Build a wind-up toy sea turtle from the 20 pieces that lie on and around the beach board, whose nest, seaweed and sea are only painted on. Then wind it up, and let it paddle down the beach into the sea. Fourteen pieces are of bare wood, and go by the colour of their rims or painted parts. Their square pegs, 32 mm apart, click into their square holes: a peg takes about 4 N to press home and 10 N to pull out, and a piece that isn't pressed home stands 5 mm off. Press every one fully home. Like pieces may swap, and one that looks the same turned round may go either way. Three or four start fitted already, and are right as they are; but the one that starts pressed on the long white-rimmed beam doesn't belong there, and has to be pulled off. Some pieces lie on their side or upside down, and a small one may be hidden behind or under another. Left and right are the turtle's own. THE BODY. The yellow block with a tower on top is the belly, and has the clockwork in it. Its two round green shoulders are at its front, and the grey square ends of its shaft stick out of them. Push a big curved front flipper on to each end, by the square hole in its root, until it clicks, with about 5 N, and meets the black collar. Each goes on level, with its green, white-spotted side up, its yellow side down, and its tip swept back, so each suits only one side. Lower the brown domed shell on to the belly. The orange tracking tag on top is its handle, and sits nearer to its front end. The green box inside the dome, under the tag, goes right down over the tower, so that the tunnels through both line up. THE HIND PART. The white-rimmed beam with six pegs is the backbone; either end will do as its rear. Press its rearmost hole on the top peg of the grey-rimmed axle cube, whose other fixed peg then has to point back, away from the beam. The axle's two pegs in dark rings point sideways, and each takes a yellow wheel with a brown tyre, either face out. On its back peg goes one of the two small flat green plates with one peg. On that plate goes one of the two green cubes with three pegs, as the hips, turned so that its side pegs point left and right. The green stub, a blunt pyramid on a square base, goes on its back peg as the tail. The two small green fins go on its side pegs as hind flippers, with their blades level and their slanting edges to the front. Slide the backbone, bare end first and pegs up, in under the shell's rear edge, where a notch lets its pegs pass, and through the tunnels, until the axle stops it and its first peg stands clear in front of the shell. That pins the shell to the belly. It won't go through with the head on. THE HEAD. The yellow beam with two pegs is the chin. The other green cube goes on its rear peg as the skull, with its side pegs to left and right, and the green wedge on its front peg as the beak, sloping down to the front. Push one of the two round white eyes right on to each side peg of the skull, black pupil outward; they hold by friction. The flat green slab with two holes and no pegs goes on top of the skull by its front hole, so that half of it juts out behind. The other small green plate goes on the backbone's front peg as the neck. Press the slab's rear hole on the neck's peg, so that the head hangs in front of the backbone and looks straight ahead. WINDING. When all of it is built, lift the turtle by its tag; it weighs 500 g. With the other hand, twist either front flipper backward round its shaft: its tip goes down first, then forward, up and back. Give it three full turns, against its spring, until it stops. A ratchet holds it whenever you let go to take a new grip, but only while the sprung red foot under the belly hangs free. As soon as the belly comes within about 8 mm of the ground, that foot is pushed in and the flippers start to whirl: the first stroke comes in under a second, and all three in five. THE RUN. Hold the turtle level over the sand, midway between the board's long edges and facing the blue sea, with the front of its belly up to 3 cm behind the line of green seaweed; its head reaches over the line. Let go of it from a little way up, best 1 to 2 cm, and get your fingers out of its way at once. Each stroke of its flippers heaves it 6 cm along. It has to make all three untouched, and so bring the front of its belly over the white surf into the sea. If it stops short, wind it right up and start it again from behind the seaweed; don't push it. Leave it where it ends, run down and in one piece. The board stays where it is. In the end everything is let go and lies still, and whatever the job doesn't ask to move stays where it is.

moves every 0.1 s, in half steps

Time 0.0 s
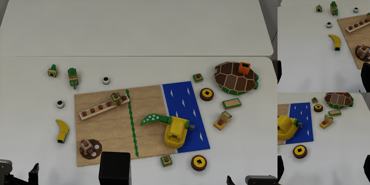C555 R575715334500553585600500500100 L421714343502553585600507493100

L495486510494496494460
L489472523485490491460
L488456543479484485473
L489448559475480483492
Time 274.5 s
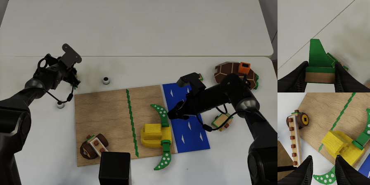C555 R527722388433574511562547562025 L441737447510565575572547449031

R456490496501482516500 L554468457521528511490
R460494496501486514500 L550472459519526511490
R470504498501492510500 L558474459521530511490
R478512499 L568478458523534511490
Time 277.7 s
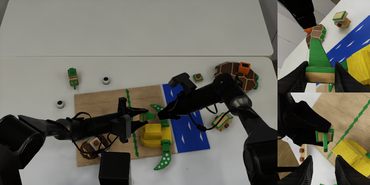C555 R520722387428569506555551566025 L509732392589527537501579439031

L511512477500508500490
L507510486500506502490
L505512490
L506512492
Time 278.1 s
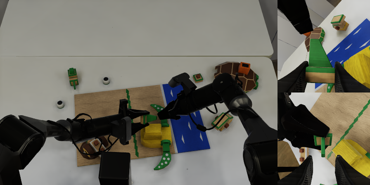C555 R520722387428569506555551566025 L510732390590527535501579439031

L504510494
L504506498
L502502502498500500490
L502502504
L502504504
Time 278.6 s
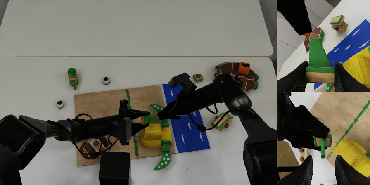C555 R520722387428569506555551566025 L510732390590527535500579439031

L500504504
L500502504
L502504504
L502504504
L502504504
L502502504
L500502504
L500502504
L502504504
L502502504
L500502504
R484516501 L500502504
R472530500500502500500 L502502504
R466538504500504498500 L502504504
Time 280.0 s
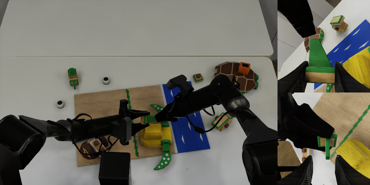C555 R517724386427569505554552566025 L510732390590527535500579439031

R476532509502506498500 L500502504
R481528511 L500502504
R483526511 L502504504
R485526511 L502502504
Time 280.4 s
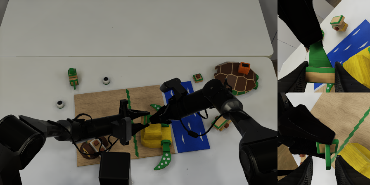C555 R513727386428569507556552565025 L510732390590527535500579439031

R485526511 L500502504
R491520511 L500502504
R493518510 L502502504
R492520508 L502504504
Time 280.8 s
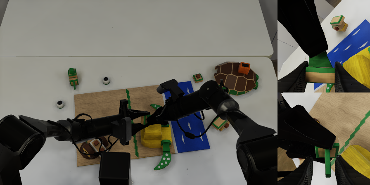C555 R511729387428569507556552565025 L510732390590527535500579439031

R492520508 L500504504
R494516508 L502502504
R498514508 L502502504
R500506508 L500502504
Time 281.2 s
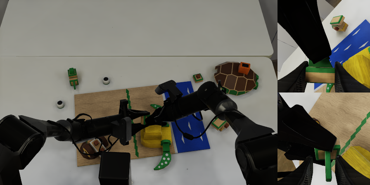C555 R511730387428569507556552565025 L510732390590527535500579439031

R502502508 L500502504
R502502506502500498474 L502502504
R502502506502500498474 L502502504
R502504506502500498489 L500504504
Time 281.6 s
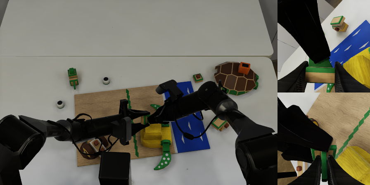C555 R511730388428569508556551565005 L510732390590526535501579439031

R498502502500498500495 L500504504
R498502502500498500495 L500504504
R498502502500498500495 L500506504
L500506504
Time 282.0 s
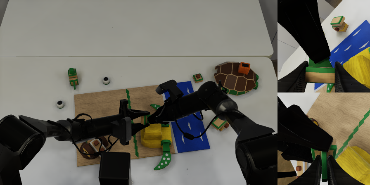C555 R511730388428569508556550566005 L510732390590526535501579439031

L500504504
L500504504
L500504504
L500506504
L500504504
L502504502
L502504502
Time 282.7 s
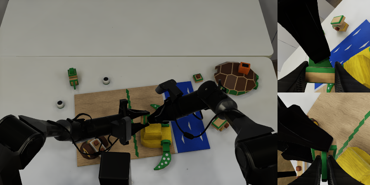C555 R511730388428569508556551566005 L510732390590526535501579438031

L502504502
L502504502
L502504502
L502504502
L502504502
L502504502
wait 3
L500502500500500502525
L500502500500500502525
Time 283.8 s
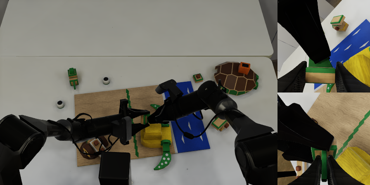C555 R511731388428569507556551566005 L510732391590527535501579438043

L500502500500500502520
hold
R502498502
L500500496
L500500496
L497496488
L493492480
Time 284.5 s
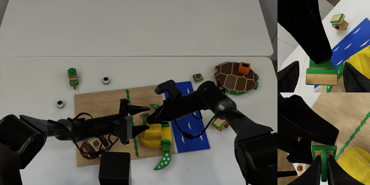C555 R510731387428569507555551566005 L510732390589527535500579439054

L484482465498500500500
L477472455496500502500
L466468460488492505500
L456468470482486507500
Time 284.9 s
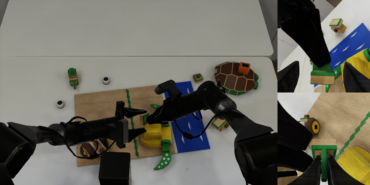C555 R510731387428569507555551566005 L507727385588529536500577436054

L441472489474476507500
L432476506470468508500
L425478516470462506500
L421480522472458506500
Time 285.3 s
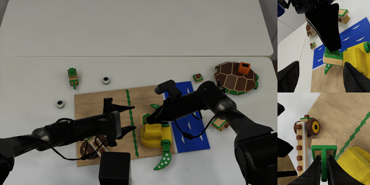C555 R510731387428569507555551566005 L497722386580538546510568427054

L428480538476454501500
L437478556480454497500
L448492573480454495500
L457500583480454493500
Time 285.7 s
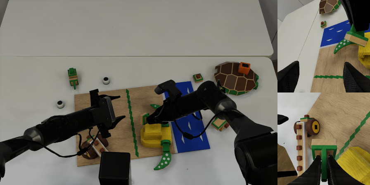C555 R510731387428569507555551566005 L488719395567544559528559424054

L469506562484466495500
L467514562482466495500
L462514570480464493500
L469510556486470495500
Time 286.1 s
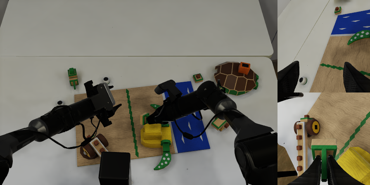C555 R510730387428569507555551566005 L483721405556549567544550426054

L465510558484468493500
L459514562484466495500
L454516571479458491500
L448520571477456491500
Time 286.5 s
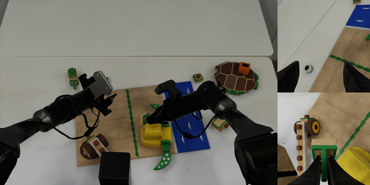C555 R510730387428569507555551566005 L478724415544554572559542431054

L446522567477454489500
L445524563479454489500
L443526559479454489500
L443528555479454489500
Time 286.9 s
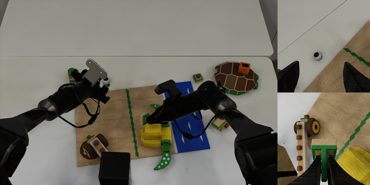C555 R510730387428569507555551566005 L470728426529561574578530444054

L443528551479456491500
L443528549479456489500
L442530543479456487500
L442532539479456487500
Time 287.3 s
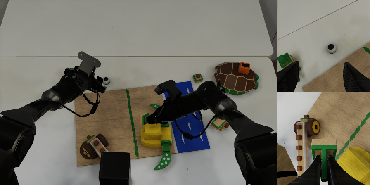C555 R510730387428569507555551566005 L462733434515568572590521462054

L444534533479456487500
L446534531479456487500
L445536527479456487500
L445536525479456487500
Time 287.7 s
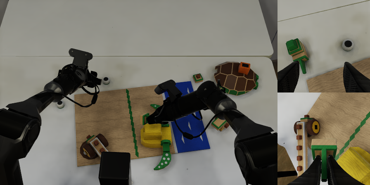C555 R510730387428569507555551566005 L454739439503575566598511483054

L447538519479456485500
L449538517479456485500
L453540513479456485500
L455538511479458487500
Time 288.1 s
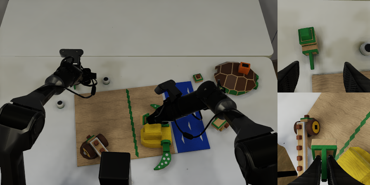C555 R510730387428569507555551566005 L446746442494583556600503507054

L466526506485470491500
L474524505490480495500
L480522507494486494500
L482522509494488496500
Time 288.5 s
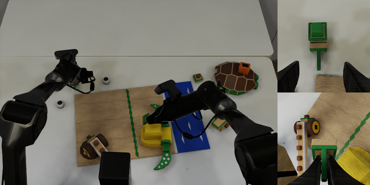C555 R510730387428569507555551566005 L443751443490586550598501518054

L484518509496488496500
L486512505496492498500
L488508507500494498500
L493506510
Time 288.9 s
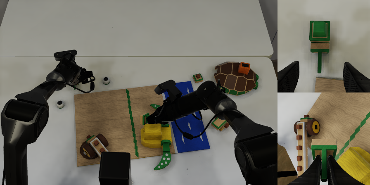C555 R510730387428569507555551566005 L442754444489587548598500522054

L493506514504498498500
L495502512
L495498510
L494496508
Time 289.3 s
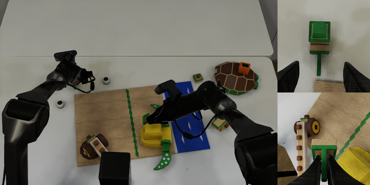C555 R510730387428569507555551566005 L442755445489587548598500522054

L494494506
L494494506
L494494504502500500500
L494494500500502502500
L494494500
L494494500
L494494500
L494494500
L492494500
L492494500
L492494500
L492494500
L492494500
L492494500
L494494500
L496494500
L498494500
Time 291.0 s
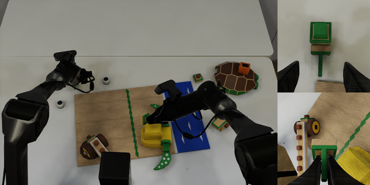C555 R510730387428569507555551566005 L441755445489587548598500522054

L498494500
L498494500
L498494500
L498494500
L500494500
L500496500
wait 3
L495518516
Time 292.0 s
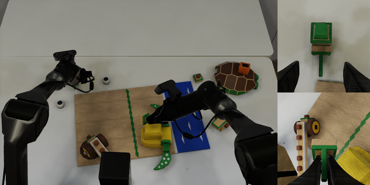C555 R510730387428569507555551566005 L441755445489587548598500522054

L492536529502500500500
L492546535
L495538524
L497532522
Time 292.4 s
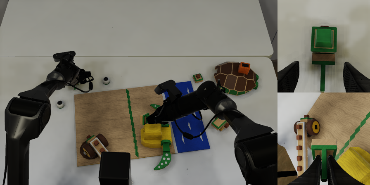C555 R510730387428569507555551566005 L439760449489587548597500523054

L499528522504504502500
L499528522
L499528520
L501522516
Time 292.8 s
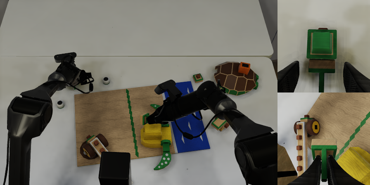C555 R510730387428569507555551566005 L439764451489587548598500522054

L501518516
L499518516
L499518514
L501514512
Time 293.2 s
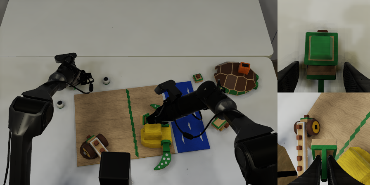C555 R510730387428569507555551566005 L439766452489587549598500522054

L500510508
L502506504
L502504500500500500500
L502504500500500500460
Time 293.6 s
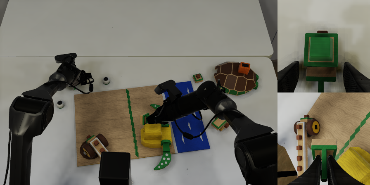C555 R510730387428569507555551566005 L439767452489587549598500521047

L502506500500500500460
L500506500500500500461
L500504500500500500470
L500504500500500500470
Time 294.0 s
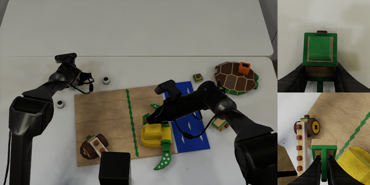C555 R510730387428569507555551566005 L439767452489587549598500522031

L500506500500500500470
L500506500
L500506500
L500504500
L502504500
L502504500
L500504500
L500504500
L500504500
L500506500
L500504500
L500504500
L500504500
L500504500
R514512507505504490495 L500490500
R529522512511508479495 L500476500
R547532521516514469495 L504458498500502500490
R560540529520516463495 L508438498500504500490
